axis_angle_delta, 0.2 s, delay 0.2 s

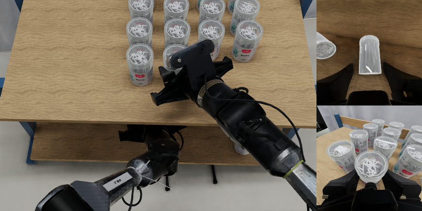R 428 -35 326, 77 38 -52, 44 -90 -1, 49. L 435 26 74, 71 17 -68, 19 -98 -4, 66. Camera 5 20 989, 45 -2 -89, -5 -100 0

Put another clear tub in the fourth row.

right position: 0.1 0.1 0.0; rotation: 0.36 -0.91 0.21 0.7; gripper: 1.2
left position: 0.4 -0.3 0.1; rotation: -0.70 -0.20 -0.68 1.0; gripper: 2.5
